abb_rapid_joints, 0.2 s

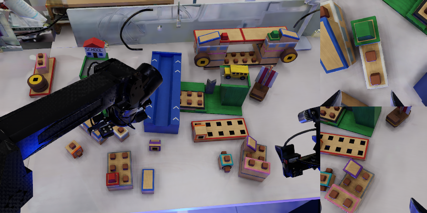R joints -16 48 45 -44 -21 -22, 258 -313 177, 68 17 -71, 25 -97 0, 85. L joints -38 119 101 -68 -21 -69, 363 96 82, 23 23 -95, 54 -84 -8, 51. Camera -2 0 710, 56 -2 -83, -2 -100 1
T_ROB_R: MoveAbsJ [-16.4,48.0,44.6,-43.8,-21.3,-22.3], vmax, fine, tool0;
T_ROB_R: g_MoveTo 85.5;
T_ROB_L: MoveAbsJ [-38.0,118.5,101.2,-68.0,-20.5,-68.5], vmax, fine, tool0;
T_ROB_L: g_MoveTo 50.7;

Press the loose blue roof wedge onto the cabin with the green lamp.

T_ROB_R: g_MoveTo 86.7;
T_ROB_L: MoveAbsJ [-40.1,118.6,103.1,-73.8,-9.4,-59.2], vmax, fine, tool0;
T_ROB_L: g_MoveTo 51.7;
